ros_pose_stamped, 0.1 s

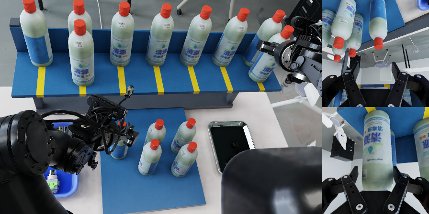R 563 -302 454, 76 -28 -59, 35 94 0, 73. L 408 145 287, 61 -37 -70, 52 86 0, 72. Camera -7 193 994, 54 -20 -82, -10 -98 17
right_pose: {position: {x: 0.5629, y: -0.3024, z: 0.4537}, orientation: {x: 0.159, y: 0.877, z: -0.081, w: 0.446}}
right_gripper: {position: 0.0727}
left_pose: {position: {x: 0.4079, y: 0.1449, z: 0.2870}, orientation: {x: 0.248, y: 0.889, z: -0.103, w: 0.372}}
left_gripper: {position: 0.0717}

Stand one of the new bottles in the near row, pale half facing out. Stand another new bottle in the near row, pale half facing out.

right_gripper: {position: 0.0726}
left_pose: {position: {x: 0.3949, y: 0.1287, z: 0.2645}, orientation: {x: 0.302, y: 0.870, z: -0.131, w: 0.367}}
left_gripper: {position: 0.0727}
